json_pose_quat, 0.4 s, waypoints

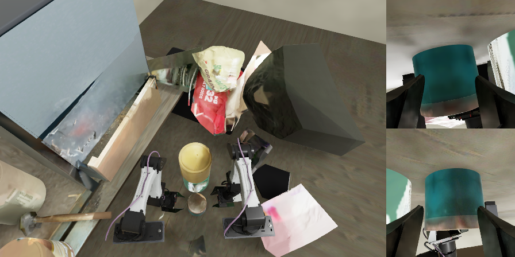R 185 -125 81, -8 39 -92, -100 -7 6, 65. L 183 71 54, 9 -55 -83, 97 -15 20, 62. Camera -100 -9 1383, 52 -1 -86, -4 -100 -2
{"right": {"position": [0.185, -0.125, 0.081], "rotation": [0.117, -0.711, 0.673, 0.165], "gripper": 0.065}, "left": {"position": [0.183, 0.071, 0.054], "rotation": [0.255, 0.743, 0.601, -0.146], "gripper": 0.062}}

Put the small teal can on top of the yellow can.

{"right": {"position": [0.160, -0.111, 0.059], "rotation": [0.126, -0.614, 0.739, 0.248]}, "left": {"position": [0.184, 0.065, 0.047], "rotation": [0.274, 0.758, 0.575, -0.138], "gripper": 0.061}}
